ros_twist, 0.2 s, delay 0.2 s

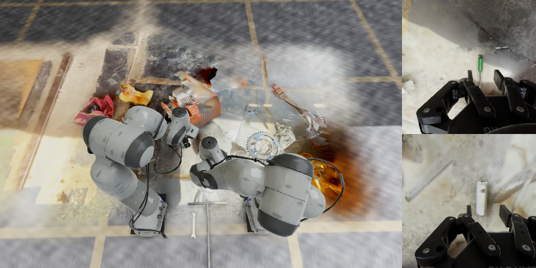R 189 -19 69, 0 0 -100, -69 73 0, 52. L 349 112 65, 0 0 -100, 92 38 0, 42. Camera -193 16 1232, 46 0 -89, -2 -100 -1

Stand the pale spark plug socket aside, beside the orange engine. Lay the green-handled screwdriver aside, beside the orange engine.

right_twist: {linear: {x: -0.006, y: -0.001, z: -0.080}, angular: {x: -0.01, y: -0.01, z: 0.08}}
right_gripper: {position: 0.052}
left_twist: {linear: {x: 0.002, y: -0.002, z: -0.081}, angular: {x: 0.00, y: 0.00, z: 0.04}}
left_gripper: {position: 0.042}
